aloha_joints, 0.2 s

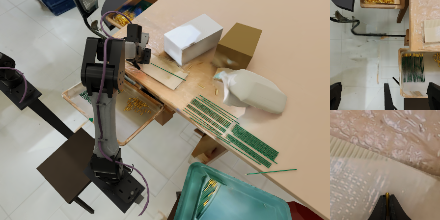R joints 33 130 84 -8 3 4, 461 -9 20, 52 27 -81, 47 -88 0, 4. L joints 13 75 91 -78 7 10, 282 343 317, 48 -1 -88, 1 -100 2, 90. Camera 12 -519 785, 35 29 -89, 64 -77 0
[0.222, 1.307, 1.592, -1.363, 0.122, 0.179, 1.00, 0.580, 2.269, 1.468, -0.147, 0.051, 0.072, 0.04]

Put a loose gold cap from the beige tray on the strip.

[0.222, 1.307, 1.592, -1.363, 0.122, 0.179, 1.00, 0.579, 2.271, 1.471, -0.160, 0.051, 0.072, 0.22]
